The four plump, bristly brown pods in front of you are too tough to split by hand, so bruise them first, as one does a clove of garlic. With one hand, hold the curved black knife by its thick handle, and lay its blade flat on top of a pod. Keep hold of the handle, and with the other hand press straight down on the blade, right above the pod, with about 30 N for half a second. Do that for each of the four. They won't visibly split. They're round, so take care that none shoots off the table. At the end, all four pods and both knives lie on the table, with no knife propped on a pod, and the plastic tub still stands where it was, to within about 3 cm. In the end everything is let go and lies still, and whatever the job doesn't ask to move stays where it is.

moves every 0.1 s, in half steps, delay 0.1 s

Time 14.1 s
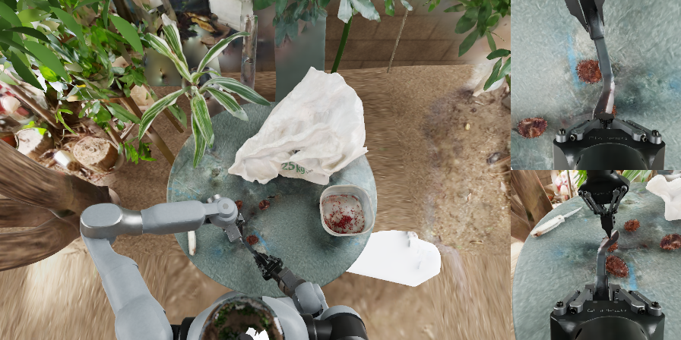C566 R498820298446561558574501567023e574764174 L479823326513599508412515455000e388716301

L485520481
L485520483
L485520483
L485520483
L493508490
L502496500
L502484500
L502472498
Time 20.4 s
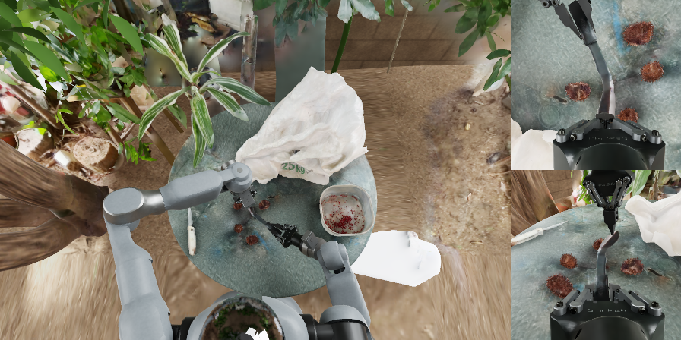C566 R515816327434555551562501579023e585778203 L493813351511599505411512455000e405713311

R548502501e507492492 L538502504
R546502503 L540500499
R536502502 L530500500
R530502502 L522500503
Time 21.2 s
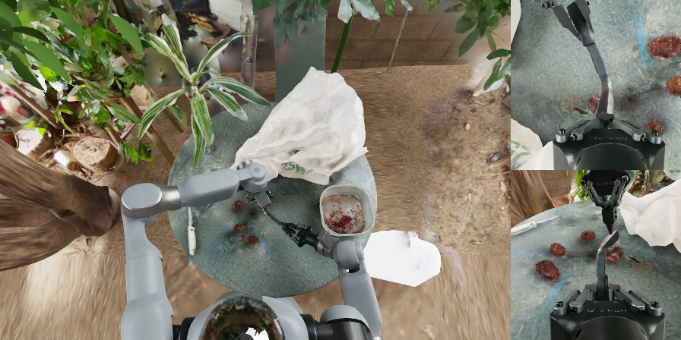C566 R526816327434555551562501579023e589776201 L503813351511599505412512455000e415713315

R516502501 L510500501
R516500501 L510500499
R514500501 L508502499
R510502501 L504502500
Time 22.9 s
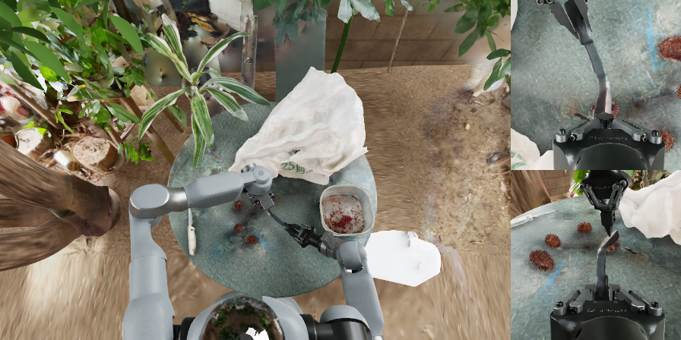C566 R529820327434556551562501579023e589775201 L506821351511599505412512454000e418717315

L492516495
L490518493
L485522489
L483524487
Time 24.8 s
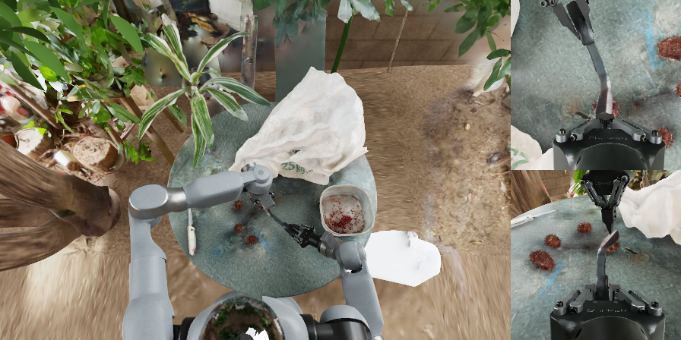C566 R529820326434556551562502579023e589775201 L505817351510599505412511454000e418716315

R502468504 L502464504
R502486504 L500488502
R504498504
R504498504
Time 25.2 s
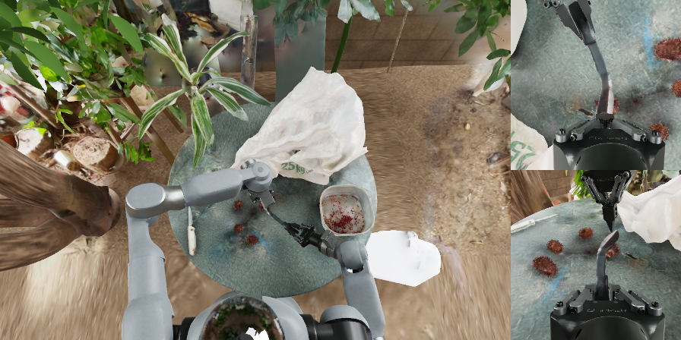C566 R529816326434556551562501579023e590775201 L506813351511599505412512455000e417714315

R504498504
R504498504
R502498502
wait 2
R521498479 L488494495500500500540
R541498457 L473490488502500500540
R536504462 L477490491502500500540
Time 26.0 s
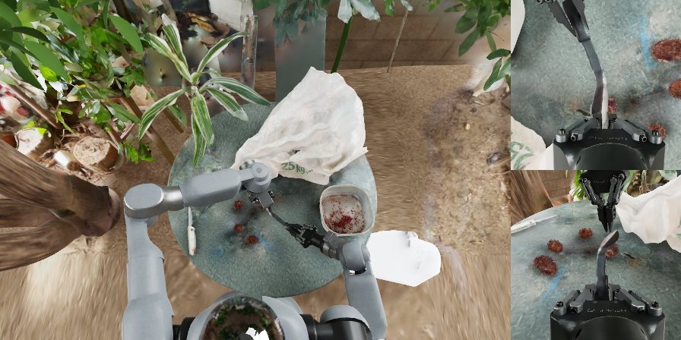C566 R533815323434555551562501579023e591772198 L503812350511599506412512454028e414714314

R534504462500500498490 L479488487500500500540
R541500451 L471484486500500500540
R550506443 L461482484500500500540e459472489
R534504460 L477486487500502500533e476472494
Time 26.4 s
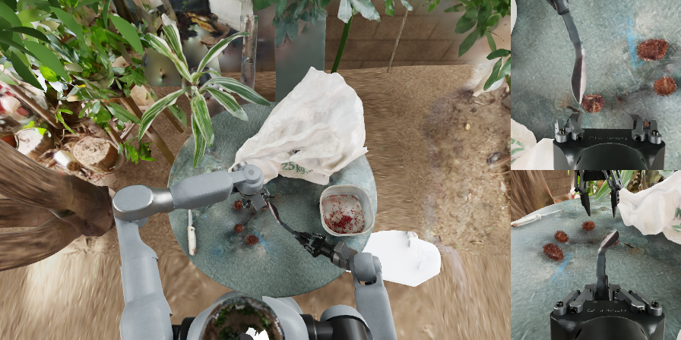C566 R541815314434555551562500579023e592766189 L497809347511599505412512454082e408711312

R534504460500500498490 L475486490502502500519
R541500451 L467484484502500498508
R552504443 L459484483
R536504462500502498490 L477488487
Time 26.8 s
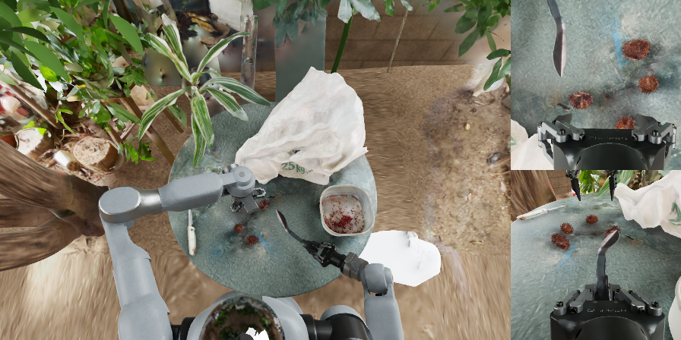C566 R549815306434555551561499579023e592761181 L490807344511599506412513454101e400707309

R526528470 L469484484
R524548470 L448476477e454470475
R521542477 L459482483e467472482
R507542488 L465482480
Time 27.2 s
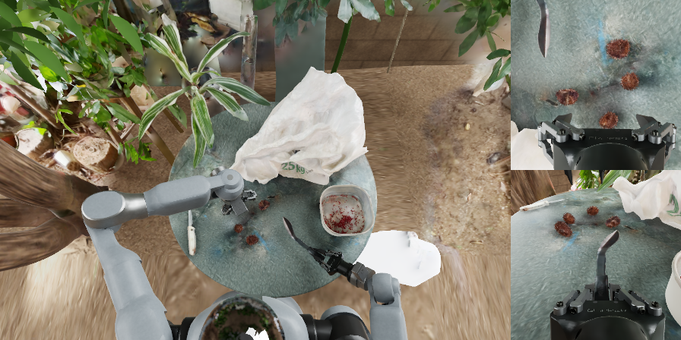C566 R554822301435556552562498579023e590758178 L481803340511599506412513454101e391704304

R500548496 L452478475
R500536498 L461484484
R500522498 L465484480
R498520500 L450478475
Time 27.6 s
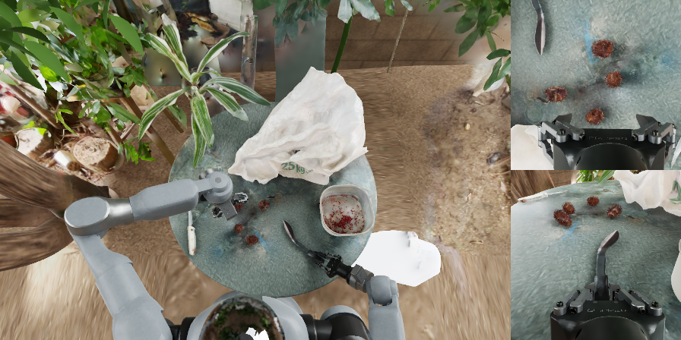C566 R554828300435556552562498579023e590759178 L472799336511599506412513454101e384701298

R498516500 L461482484
R500508500500500500530 L467484482
R500504498500500500530 L456480477e466476464
R502484496502500502525 L457482483e470476466
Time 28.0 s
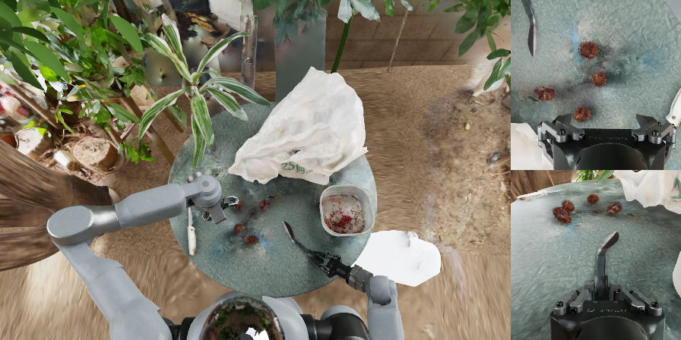C566 R554829300435556552562498579043e590759178 L464796333511599506412513453101e378699293

R505462492504500506508 L473486488
R507454490504500506500 L490494493
R509462491504500506500 L498498498
R505468492
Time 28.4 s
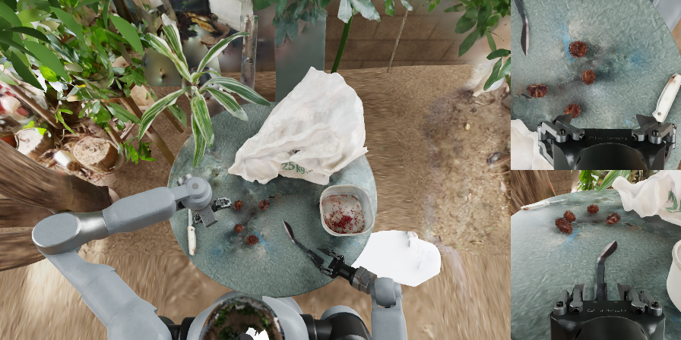C566 R555821300433551554562498579051e589758176 L460795331511599506412513454101e374696288

R505478492502500504500
R502482494 Le506484504
R504488494 Le506480504
R502488494500500502500
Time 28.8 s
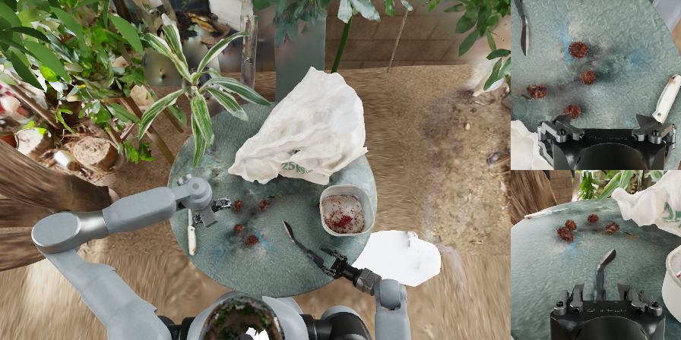C566 R556817299432549555562498579051e589756175 L460795331511599506412513454101e374695289

R502488496
R502490496
R502490494500500502500
R502490494
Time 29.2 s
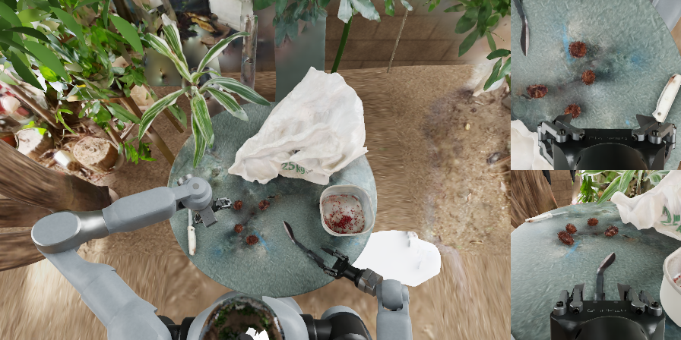C566 R557814298431547555562499579051e589755174 L461795331511599506412513454101e374695289

R502496496
hold
R498502496 Le504488504
R498502496 Le504490504
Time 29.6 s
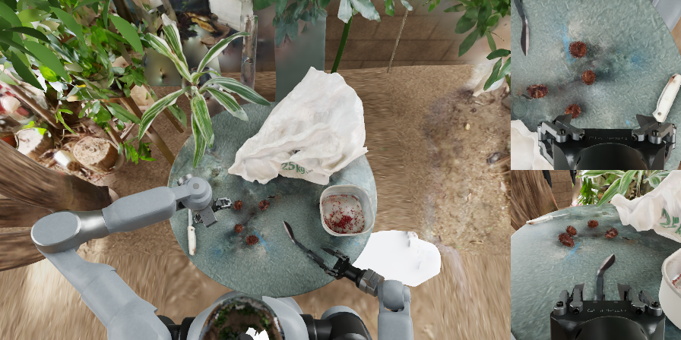C566 R557813298431547555562499578051e589755174 L461795331512599506412513454101e374694289

hold
hold
hold
hold
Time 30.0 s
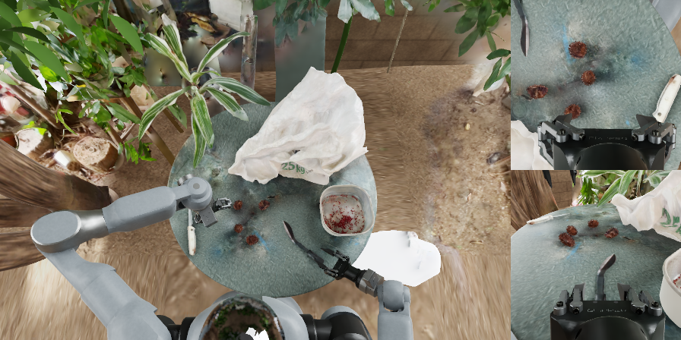C566 R557813298431547555562499578051e589755174 L461795331511599506412513454101e375693289

hold
hold
hold
hold
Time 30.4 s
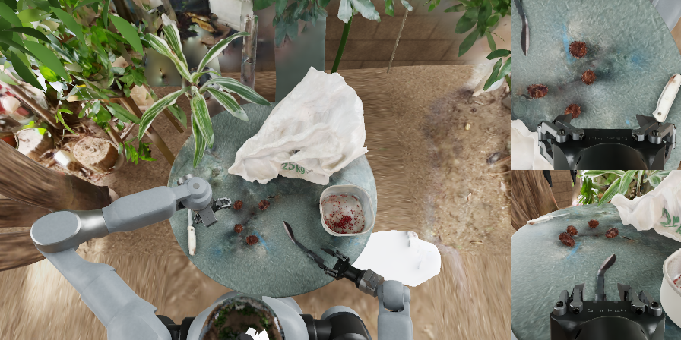C566 R557813298431547555562499578051e589755174 L460795331511599506412513454101e375693289

hold
hold
hold
hold
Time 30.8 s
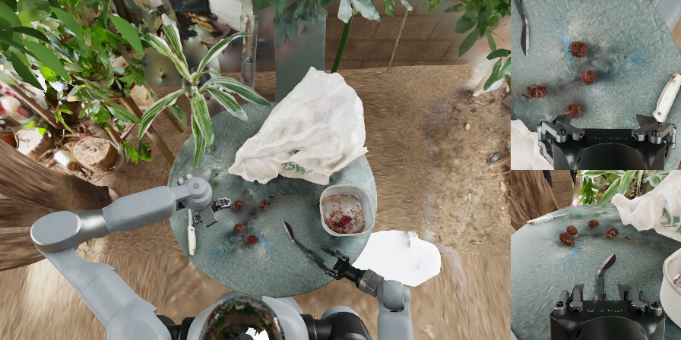C566 R557813298431547555562499578051e589755174 L460795331511599506412513454101e375693289

hold
hold
hold
hold
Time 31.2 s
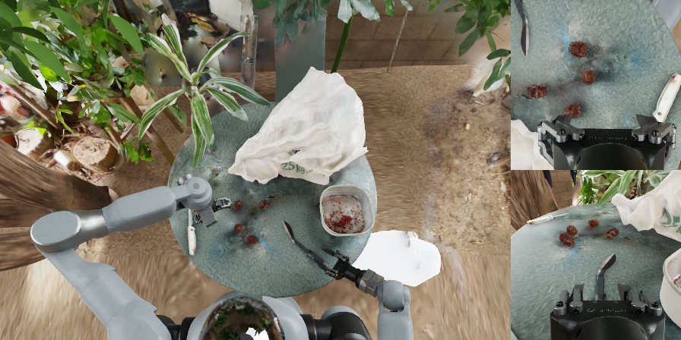C566 R557813298431547555562499578051e589755174 L461795331511599506412513454101e375693289

done
